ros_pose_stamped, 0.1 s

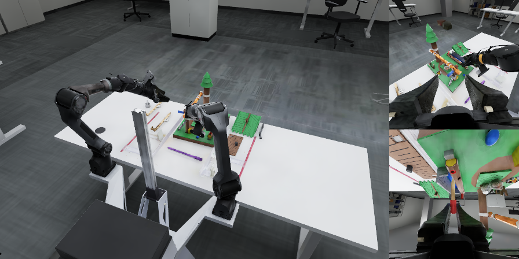R 414 -84 130, 79 -23 -57, 24 97 -6, 12. L 323 132 277, 63 -57 -53, -68 -73 0, 58. Camera -614 -423 926, 72 31 -62, 38 -92 -1
right_pose: {position: {x: 0.4140, y: -0.0840, z: 0.1299}, orientation: {x: 0.092, y: 0.880, z: -0.080, w: 0.459}}
right_gripper: {position: 0.0121}
left_pose: {position: {x: 0.3230, y: 0.1321, z: 0.2775}, orientation: {x: 0.813, y: -0.319, z: 0.454, w: 0.175}}
left_gripper: {position: 0.0584}

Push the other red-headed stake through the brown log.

right_pose: {position: {x: 0.4122, y: -0.0832, z: 0.1235}, orientation: {x: 0.086, y: 0.881, z: -0.081, w: 0.458}}
right_gripper: {position: 0.0000}
left_pose: {position: {x: 0.3230, y: 0.1322, z: 0.2774}, orientation: {x: 0.814, y: -0.320, z: 0.453, w: 0.174}}
left_gripper: {position: 0.0587}
